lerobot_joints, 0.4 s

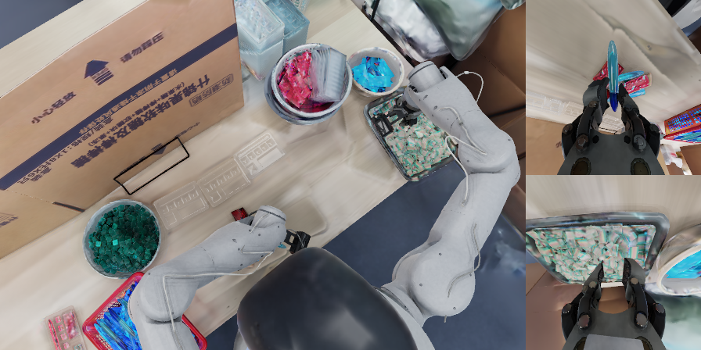R joints 11 -18 -44 -54 -89 -54 -21, 336 -642 86, 0 0 -100, 98 -17 0, 33. L joints -4 -98 33 -83 42 -43 -40, 283 -67 70, 0 0 -100, -53 85 0, 14. Camera 191 10 1306, 20 -15 -97, -59 -80 0
{"right_j1.pos": 11.1, "right_j2.pos": -18.3, "right_j3.pos": -43.7, "right_j4.pos": -53.7, "right_j5.pos": -88.7, "right_j6.pos": -54.4, "right_j7.pos": -20.7, "right_grip.pos": 28, "left_j1.pos": -3.8, "left_j2.pos": -97.9, "left_j3.pos": 32.9, "left_j4.pos": -83.3, "left_j5.pos": 41.6, "left_j6.pos": -42.9, "left_j7.pos": -39.9, "left_grip.pos": 12}

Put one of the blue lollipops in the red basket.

{"right_j1.pos": 13.5, "right_j2.pos": -14.7, "right_j3.pos": -41.8, "right_j4.pos": -62.6, "right_j5.pos": -84.0, "right_j6.pos": -56.3, "right_j7.pos": -10.3, "right_grip.pos": 28, "left_j1.pos": -5.7, "left_j2.pos": -93.5, "left_j3.pos": 33.1, "left_j4.pos": -88.4, "left_j5.pos": 41.2, "left_j6.pos": -41.5, "left_j7.pos": -40.7, "left_grip.pos": 0}
